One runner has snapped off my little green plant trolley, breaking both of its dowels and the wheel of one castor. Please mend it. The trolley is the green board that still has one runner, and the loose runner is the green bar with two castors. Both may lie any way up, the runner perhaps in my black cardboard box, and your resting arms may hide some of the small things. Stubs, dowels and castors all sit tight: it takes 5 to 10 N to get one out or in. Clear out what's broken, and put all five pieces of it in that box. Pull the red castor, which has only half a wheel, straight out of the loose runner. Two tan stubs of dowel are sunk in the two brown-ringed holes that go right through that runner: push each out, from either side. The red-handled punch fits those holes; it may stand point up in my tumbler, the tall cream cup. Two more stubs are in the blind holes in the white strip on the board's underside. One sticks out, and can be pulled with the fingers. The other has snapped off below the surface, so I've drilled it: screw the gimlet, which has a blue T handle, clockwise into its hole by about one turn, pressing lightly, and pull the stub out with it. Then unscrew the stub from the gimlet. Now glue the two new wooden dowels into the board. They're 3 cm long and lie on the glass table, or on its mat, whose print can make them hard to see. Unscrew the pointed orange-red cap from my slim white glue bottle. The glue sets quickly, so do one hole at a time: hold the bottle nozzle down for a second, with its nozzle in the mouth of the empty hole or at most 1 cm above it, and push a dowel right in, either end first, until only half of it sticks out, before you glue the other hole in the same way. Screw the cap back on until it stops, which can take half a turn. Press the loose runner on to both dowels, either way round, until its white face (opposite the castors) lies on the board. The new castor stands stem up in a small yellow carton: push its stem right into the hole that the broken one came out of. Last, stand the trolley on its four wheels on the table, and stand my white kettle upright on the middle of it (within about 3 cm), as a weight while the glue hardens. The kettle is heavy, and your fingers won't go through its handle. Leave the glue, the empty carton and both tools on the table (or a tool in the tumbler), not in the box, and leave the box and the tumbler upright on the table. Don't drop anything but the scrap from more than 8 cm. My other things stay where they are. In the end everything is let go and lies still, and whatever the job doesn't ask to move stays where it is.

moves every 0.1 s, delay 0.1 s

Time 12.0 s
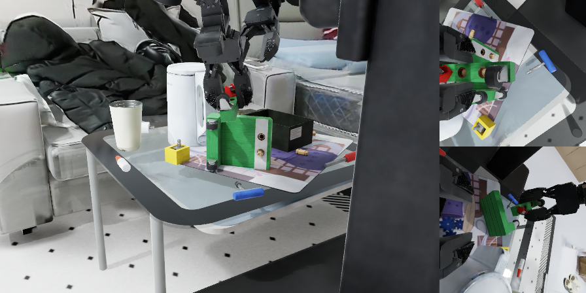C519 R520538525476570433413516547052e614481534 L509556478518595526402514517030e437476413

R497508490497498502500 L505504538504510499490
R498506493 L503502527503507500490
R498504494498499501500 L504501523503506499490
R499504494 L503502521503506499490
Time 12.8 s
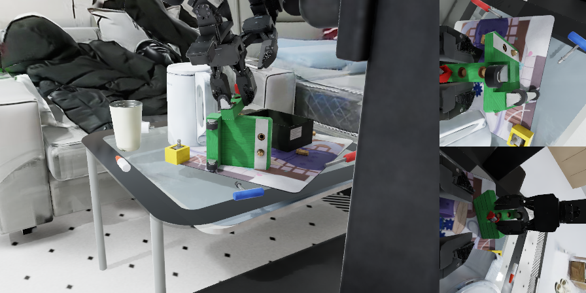C519 R518541519476565428411515543052e612484532 L513559497526592528408515537030e441478429

R501502499 L500500510
R501503500 L502499509501502500490
R501502499499500500500 L501500508501503499490
R500502498 L500500508
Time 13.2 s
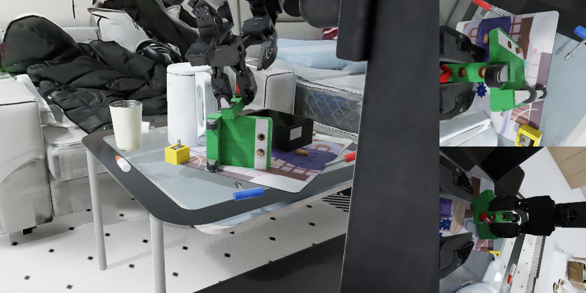C519 R518542519476565428411514543052e612483533 L514559501528592528410515540030e442478431

R500502498 L499500506
R500501498 L500499504
L500499502
hold
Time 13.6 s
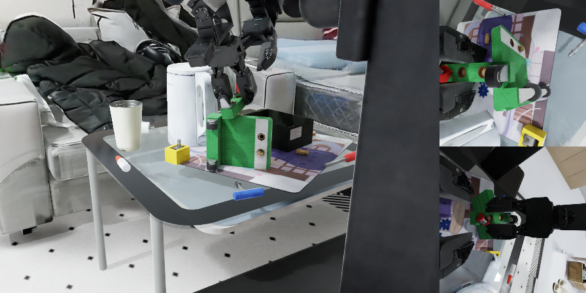C519 R518542518476564427411514543052e611484532 L514560502528592528410515541030e442477432

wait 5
R497507492499499501500
R494512485
R494514484
R495510488499499500500
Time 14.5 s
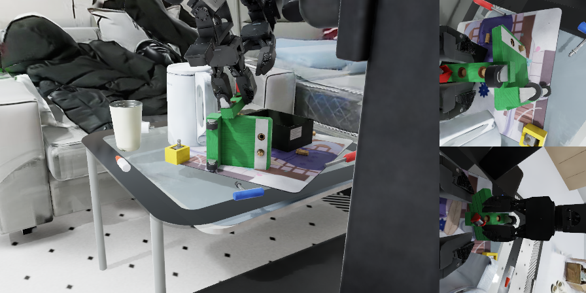C519 R517546514476563426410514542052e611485531 L514560503528592529410515542030e442477432

R496508490
R497508492
R497507494
R497504495
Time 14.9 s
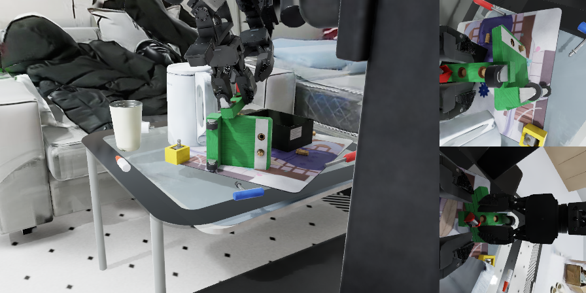C519 R515549510476563426410514541052e609487530 L514560503528592529410515542030e442477432

R498504495
R498505495
R498505494
R498503496
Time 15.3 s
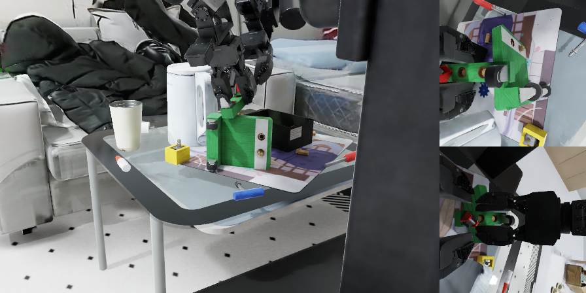C519 R515550508476563426410515541052e609488530 L514560503528592529410515542030e442477432

R499502498
hold
R500500500500500500460
R499500500500500500460
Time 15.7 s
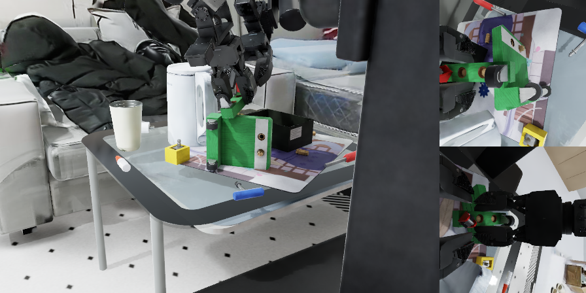C519 R514551508476563426410515541048e609488530 L514560503528592529410515542030e442477432

R499500500500500500460
R500500500500499500473 L498500502
R500500500500499500473 L498500502
R501500500500500500473 L498500502
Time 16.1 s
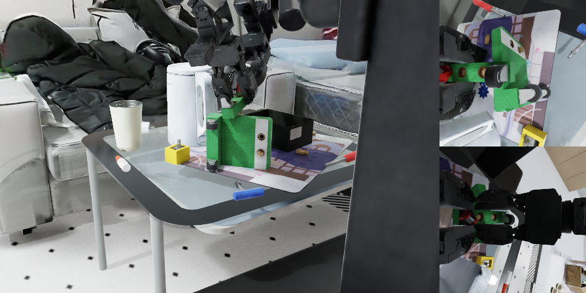C519 R514551508476563426410514541027e609488530 L514560502529592528410515542030e442477432

L498500501
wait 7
R500497499
R499494499
R498489499
R496484498 L498501501
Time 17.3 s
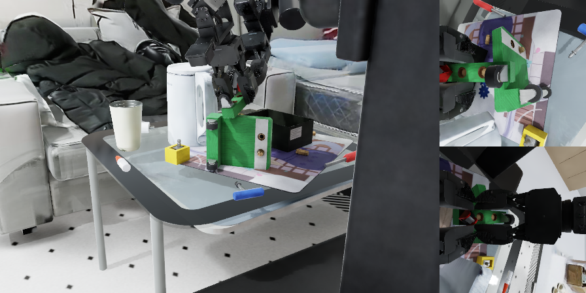C519 R514550508477563426410515541027e609488530 L514559502529591528411515542030e442477432

R495479497 L498501500
R495478498
R496486500
R497494504 L502500498
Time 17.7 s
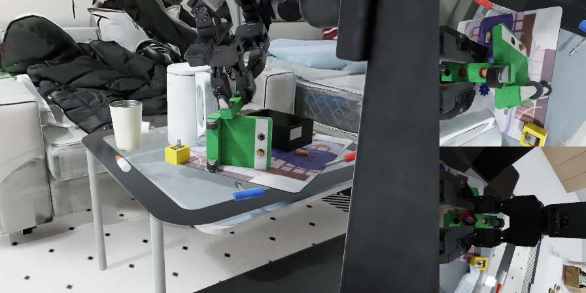C519 R513544506477562425410515540026e609486531 L513559503528592529410514541030e442477432

R499498503 L502500498
R499499503 L502500498
R499499503 L502500498
R498499503
R499499503
R499499502
hold
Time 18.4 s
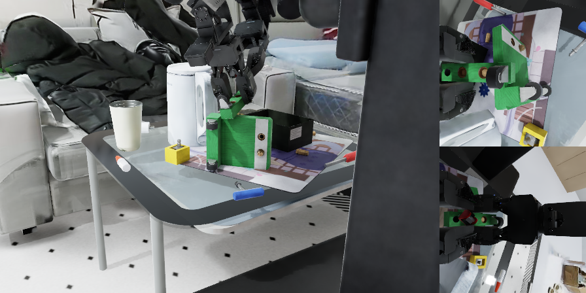C519 R513543506477562425410515540026e609486531 L513559503528592529410514541030e442477432

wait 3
R511509506502498498490 L505500492
R521518512505496497490 L509500484
R528524514506496496490 L512500480
R519516507503497498490 L507501487
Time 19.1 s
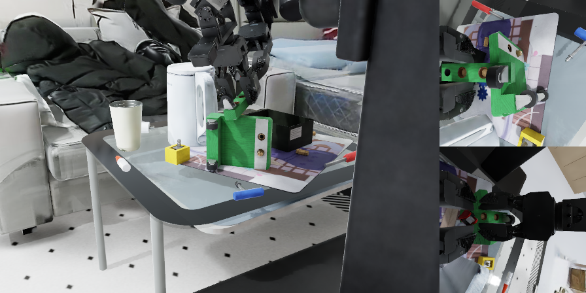C519 R517547510480567428409514538026e610485531 L516559499528592529410514542030e442478431

R519516507503497498490 L508501487
R524521510504496497490 L508500483
R529525513505495495490 L513500478
R519516507503497497490 L508501486
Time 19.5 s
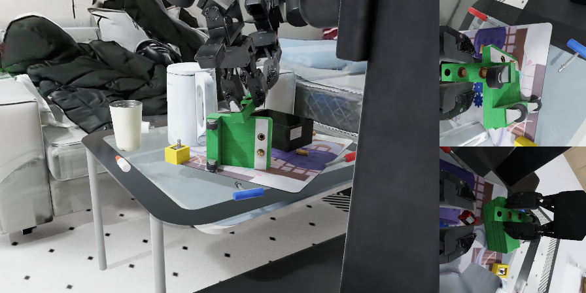C519 R526554515486572432407514535026e613485531 L520559492528592529410514542030e442480428

R518515507503497497490 L503501495
R523520510504496497490 L498501501
R529524512505495496490 L498500501
R520516508503497497490 L498500501
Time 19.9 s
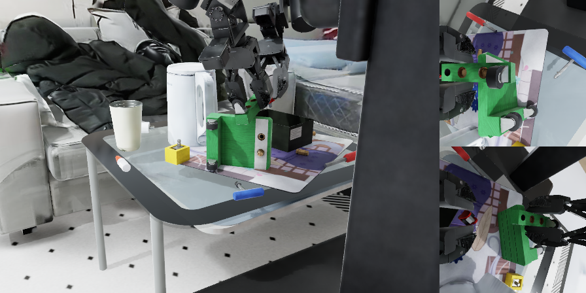C519 R534561520492577436406515531026e615484531 L522559490529592528411515542030e442481427

R519515507502497497490 L498500501
R524520510504495496490
R527523512504495495490
R519516507502497497490
